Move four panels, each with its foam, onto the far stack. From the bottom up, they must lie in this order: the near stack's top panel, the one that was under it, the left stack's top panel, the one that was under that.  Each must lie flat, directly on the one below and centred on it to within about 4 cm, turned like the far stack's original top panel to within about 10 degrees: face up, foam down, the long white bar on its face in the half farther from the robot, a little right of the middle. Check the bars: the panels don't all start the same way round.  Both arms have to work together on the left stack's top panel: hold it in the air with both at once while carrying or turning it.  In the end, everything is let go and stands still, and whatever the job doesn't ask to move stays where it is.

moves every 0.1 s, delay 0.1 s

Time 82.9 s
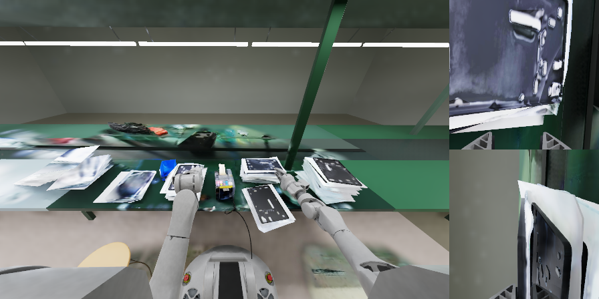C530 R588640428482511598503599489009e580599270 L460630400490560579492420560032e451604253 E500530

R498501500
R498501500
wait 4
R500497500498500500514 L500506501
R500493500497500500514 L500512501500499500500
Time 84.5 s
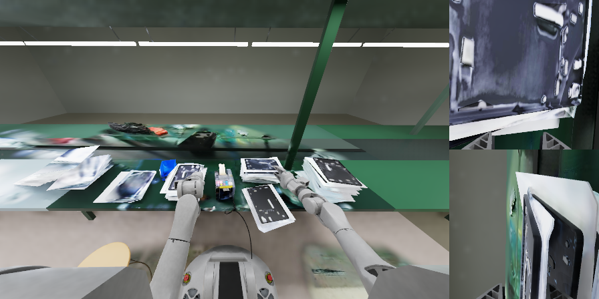C530 R587638427481518596504598482028e581599266 L459640401490560579491420560032e450604252 E500530

R508499484 L488504498
R509498484 L489501499
R509498484 L488500499
R508499485 L489500499
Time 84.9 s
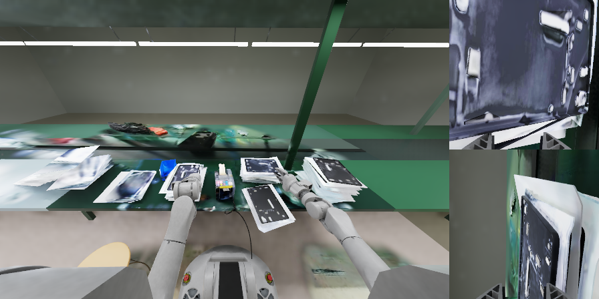C530 R588638421481518597504598483028e582600260 L456640401490560579491420560032e447604252 E500530

R505498485 L491500499
R503496485501500501500 L492500498
R502495485 L493501498
R502494485501500500500 L493501498
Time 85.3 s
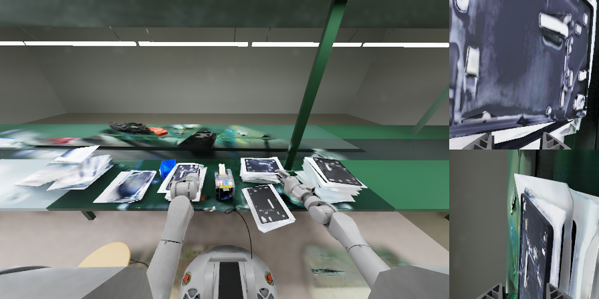C530 R587637415480517596504599483028e583601255 L454640401490560579492420560032e446604251 E500530

R501494485500499500500 L493501499
R502495486 L493501499
R497496490501499501500 L494500498
R492496494501498501500 L495498498
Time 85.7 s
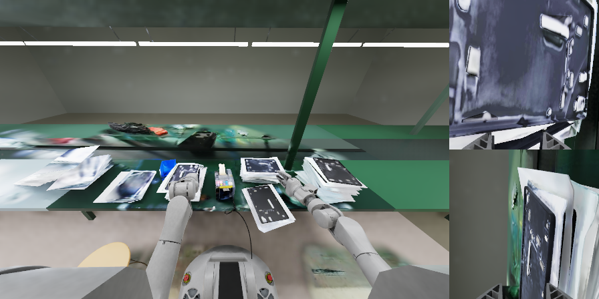C530 R586635411478517596504599483028e583601250 L453640401490560579492420560032e445604251 E500530

R489496496 L497497499
R488496496501498501500e495501497 L497497499
R488497496501497501500 L497497499
R489496496 L497496500
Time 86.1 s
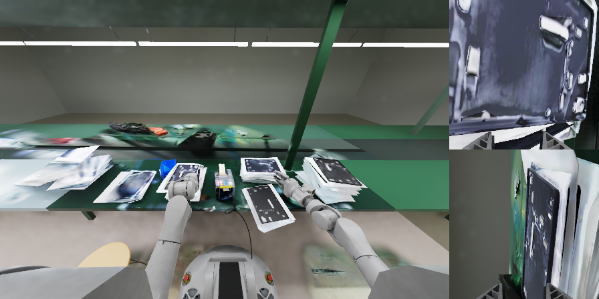C530 R580634409474516595504599484028e582602248 L452640401490561579491420560032e445604251 E500530

R490496497501498500500 L497496500
R491497497 L497496500
R491497497501498500500 L497495499
R489497497501497500500 L496493499
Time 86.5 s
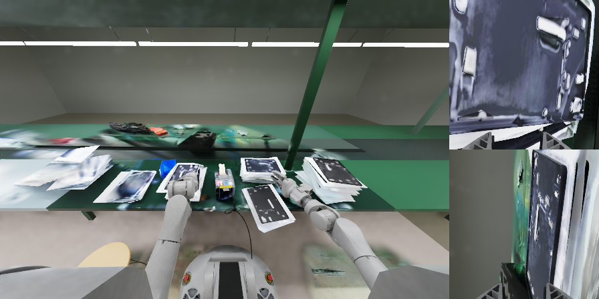C530 R575633408471515595505599485028e582602248 L452639400490561579491420560032e445604251 E500530

R488497496501497500500 L495493499
R489497496501497500500 L495493499
R488496496 L495493499501500501500
R488496497501498500500 L495492499
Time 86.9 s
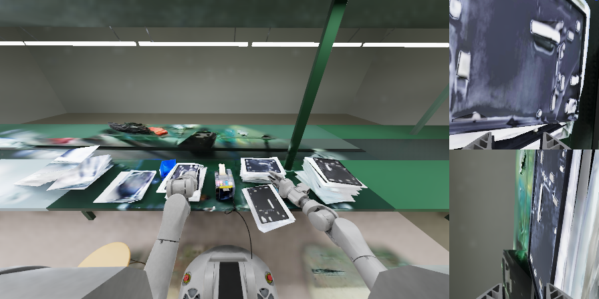C530 R569632407467514593505599487028e582602247 L452636400490560579491420560032e445604251 E500530

R488497497501497501500 L495493498
R491497497 L496495498
R491496498501498500505 L494498496501501501500
R489495498501498500505 L491500495502501501500
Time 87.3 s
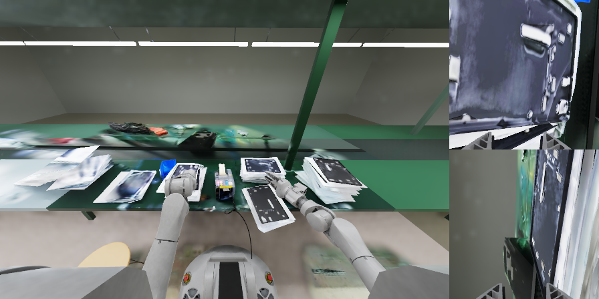C530 R564631406463514592505599487030e582602247 L450634400490559580492419559032e444604250 E500530

R487496497501497500500 L489501494503501500500e498500484
R487496497501497501500 L490501494502501500500e499500484
R488495497501497501500e495501500 L492501493502502500500
R488494498 L492500494
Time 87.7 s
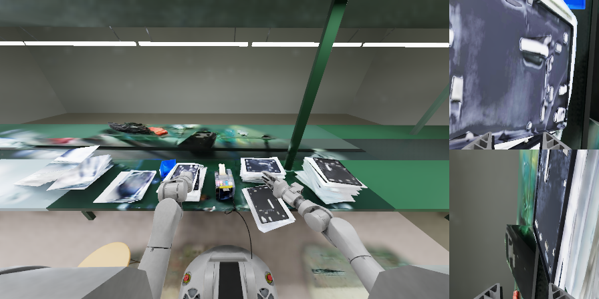C530 R559631404459513590506599488032e581602247 L447634398491557582493418556032e443604246 E500530

R489494499501498500500 L490501493502501501500
R491495498 L492500495
R491496498501498500500 L491501494502501501500
R489496498501497501500 L491500494503502501500
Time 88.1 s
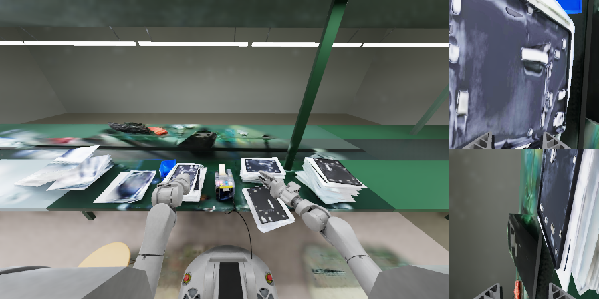C530 R554630404456513589506599489032e580602247 L444634397492554583494416554032e440604242 E500530

R487496497501497501500 L490502493502502501500
R489495498501498500500 L490502493502501501500
R488494498501497500500 L490501493502501501500e498498486
R487495497501497501500 L490501493502502500500
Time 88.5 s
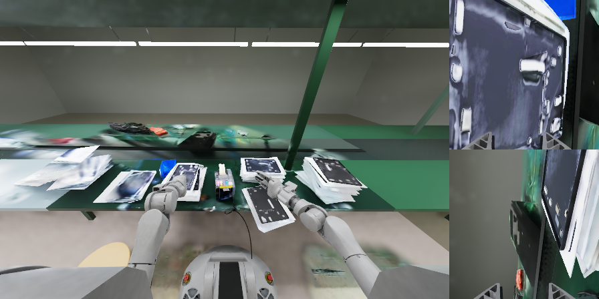C530 R547629402452512587506599490032e580602247 L440634394493551586496414551032e437603236 E500530

R488495498501497501500 L491501493503502500500
R491495499 L492501494
R491495499501498500500 L492502494501501501500
R489495499501498500500 L491500494502501500500
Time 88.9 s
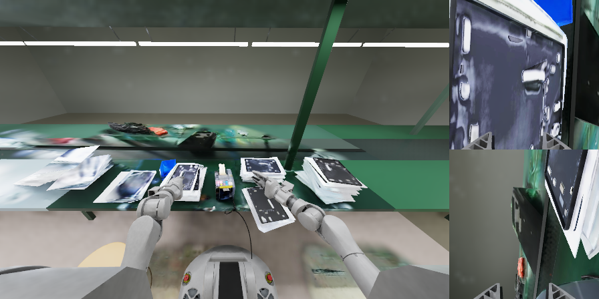C530 R542628401449511585506599491032e579602248 L437635393495549587496413548032e435602232 E500530

R487495498501498501500 L490500494503501500500
R487494498501497501500 L491501493502502501500
R487494498501497501500 L491502493502502501500
R488494499501498500500 L491502493502502501500
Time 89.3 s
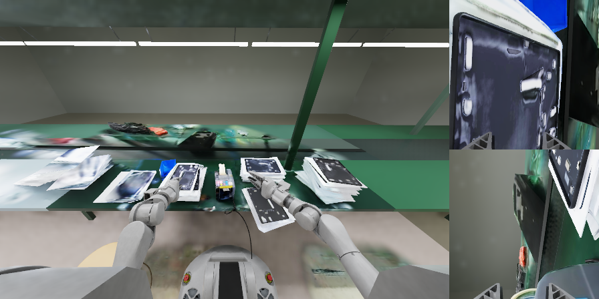C530 R536627399445510583506599491032e579603248 L433634391496545589497411545032e433600228 E500530

R488495499501498500500 L491504493502501501500
R490495499501498501500 L492503494
R491495499501498501506 L492503493501501500500
R489495499501497501506 L491502493502502500500
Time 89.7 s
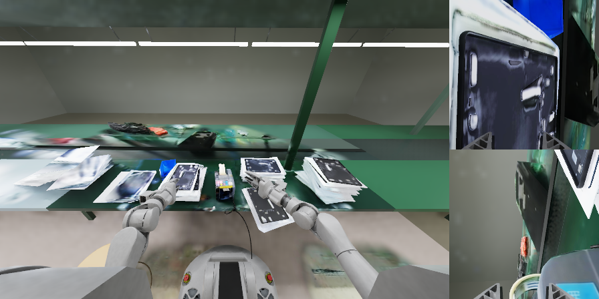C530 R531626398442510581506600492034e578603249 L430634389497542590498409542032e430599225 E500530

R487494499502497501500 L490503493502502500500
R488494499502498501500e494501503 L491503493502502501500
R488495498501498500500e493501502 L491503493502501501500
R489494499501498501500 L491503493502501500500
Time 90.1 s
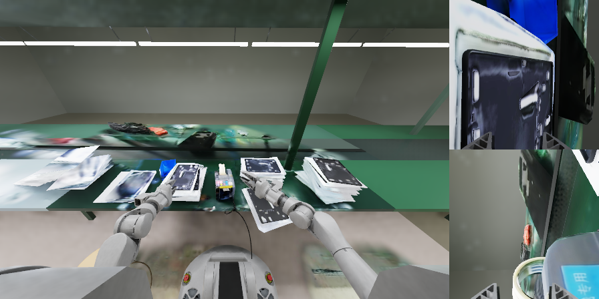C530 R525626397439509578506600493037e577603250 L427635387499540592499408540032e428598222 E500530

R489493500501498501500 L491503493502502500500
R490495499501498501500 L492503494
R490495499501498501500 L492503493502501501500
R489495499501497501500 L491502493502501500500
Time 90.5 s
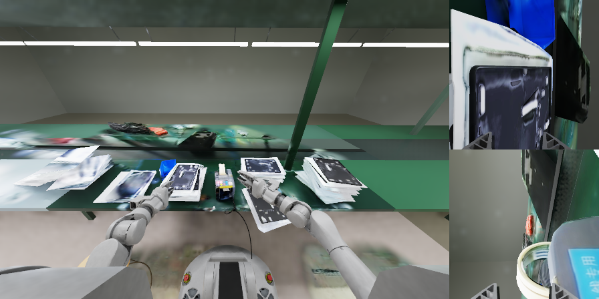C530 R520624396436508576505600494037e576603251 L424635385501537593499407537032e426596220 E500530

R488495499 L491504492502502500500
R488495499501498500500 L491502493
R488495498501497500500 L491503493502502500500
R488494499501497501500 L491502494
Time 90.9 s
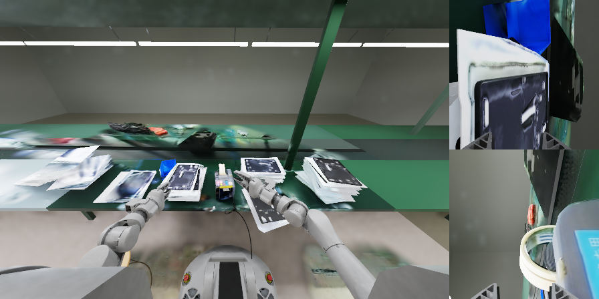C530 R513623395432507573505600495037e575603252 L420635383503533594500406533032e423594217 E500530

R488495499501498501500 L491504493502501501500
R490495500501498501500 L493502494
R490495499 L493504494502501500500
R489494499501498501500 L493503495502502500500
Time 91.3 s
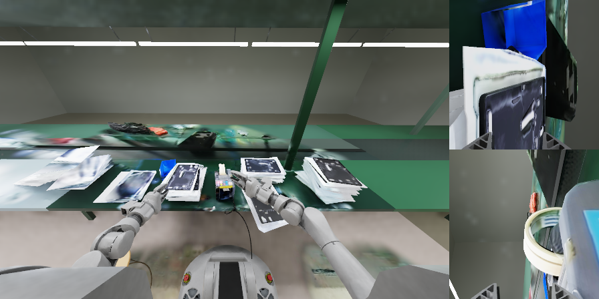C530 R508622394429506571505600496037e574603254 L417636381504530595500405530032e421593216 E500530

R488495499501497501500 L493504495502502500500
R488495499501497501500 L493503495502501500500e500499497
R488495499501498501500 L493503495502501500500e500499497
R488494499501498501500 L494503495503501500500
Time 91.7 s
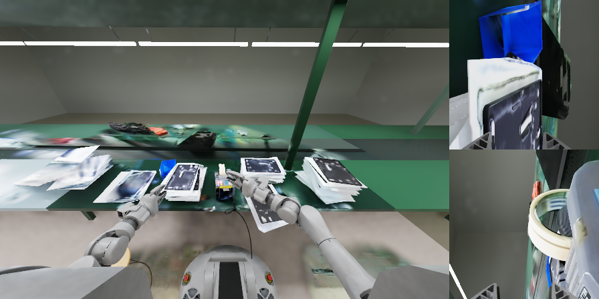C530 R503621392426505567504600497037e573603255 L414637380505527596500404527032e420592215 E500530

R488494499501497501500 L493503495503501501500
R490495500 L494504495
R490495500501498501505 L496505497502501500500
R489495499501498501505 L497505498503501500500
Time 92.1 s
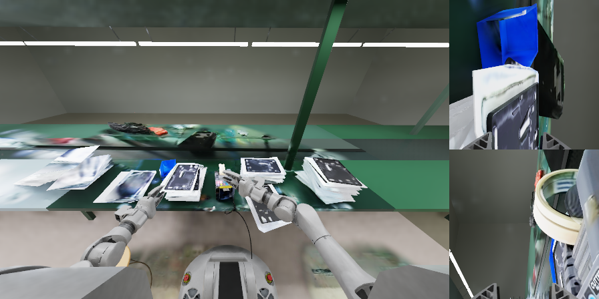C530 R497620391424504565503600497038e572603257 L413637379506523597500403523032e419591215 E500530

R488495499501498501500 L496506499503501500500
R487495499501497501500 L497504500503501501500
R487494499500497501500 L498505500503500501500
R488494500501498501500e492500506 L499505500503500500500
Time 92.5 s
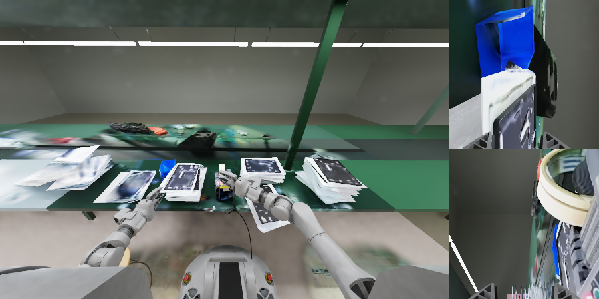C530 R492620390421504561503600498040e571603259 L411639379507518598501402518032e418591216 E500530

R488494499501498501500e491500505 L500505500503501500500
R490494500501498501500 L500504500
R493494501 L501504501502501500500
R492496500500499501500 L502504501503500500500
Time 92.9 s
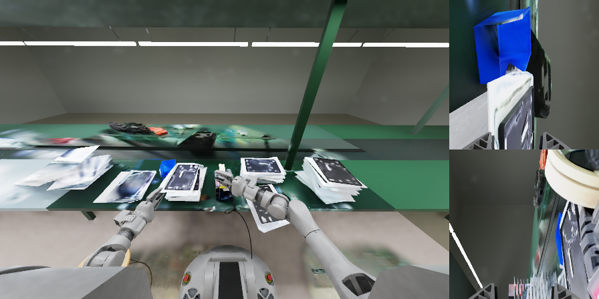C530 R487619389419503559503600499040e568603261 L410640379507515599500401515032e418592218 E500530

R492496500500498501500 L502505501
R493496501 L501504501502500500500
R494495501501499501500 L500503501
R494496500 L500504501502501500500
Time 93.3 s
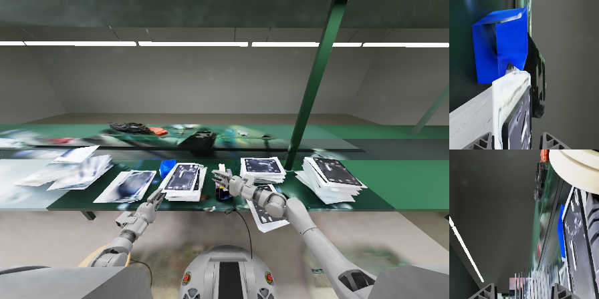C530 R483618388417503556502600499040e567603262 L411642379507512599500401512032e418593219 E500530

R496496501500499501500 L501503501
R496496501 L502503501
R497496501 L503502501501500500500
R497496501501499501500 L502502501
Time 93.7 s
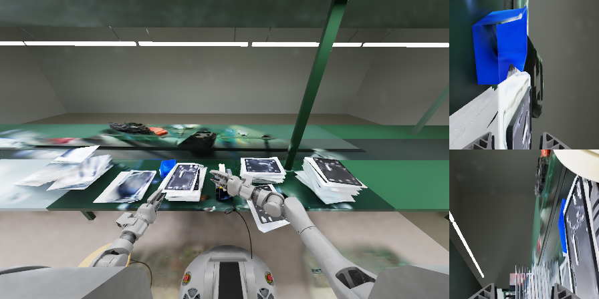C530 R480618387416503555502600499040e567602263 L411643380507510599500400510032e418593221 E500530

R497496501 L501502500501500500500
R498497502 L500502500
R498497501500500501500 L501503500501500500500
R497497502 L501502501502501501500
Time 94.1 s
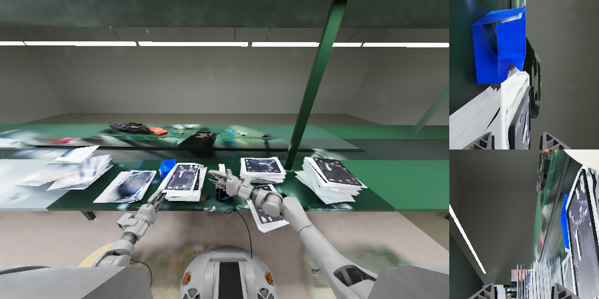C530 R479617387416502554502600499040e566602264 L411644380507508599499400508032e418593222 E500530

R497497501500499501500 L501502501
R497497501 L501502501
R497496501 L503502501501500500500
R497496501 L502502500
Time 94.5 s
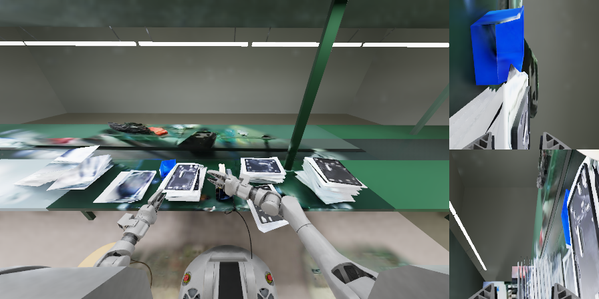C530 R477617387415502552501600499040e566602265 L411644380507506600500400506032e418594223 E500530

R499497502 L501502500
R501498502
R502498502
R502499502
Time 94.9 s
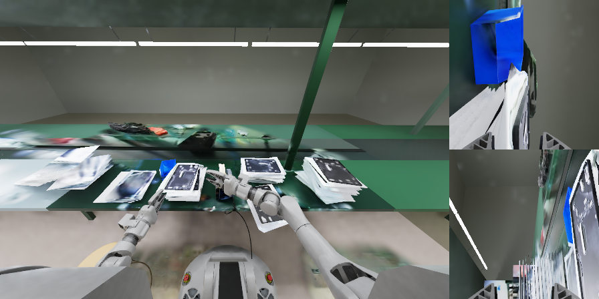C530 R476616386415501552501600499040e565602265 L411645380507506600500400506032e418594224 E500530

R502499502
R503499502
R502499502
R502499501
R501499501
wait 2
L500500504
L501500508501500500500
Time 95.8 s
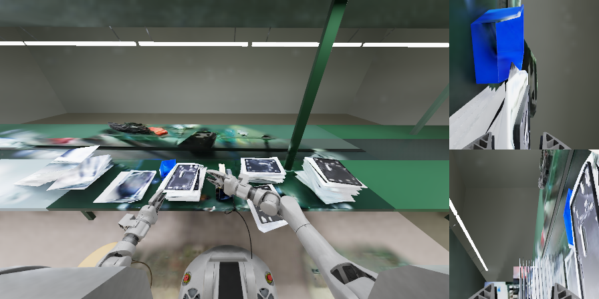C530 R476616387415501553501600499040e565602265 L411645381507506600500400506032e418594225 E500530

L501499512
L500499514
L500499513
L501500513
